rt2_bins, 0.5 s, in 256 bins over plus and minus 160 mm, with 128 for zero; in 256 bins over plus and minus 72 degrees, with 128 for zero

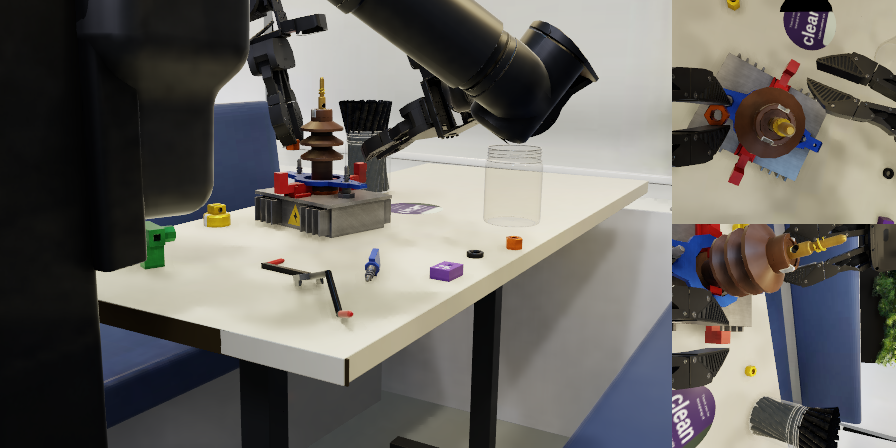R 562 11 129, 25 85 -46, 96 -27 2, 26. L 480 135 155, 6 -26 -96, -98 -20 -1, 24. Camera -680 -699 297, 83 53 -21, 54 -84 0

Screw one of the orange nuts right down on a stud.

0 128 128 128 128 128 128 190 137 128 121 128 128 131 229
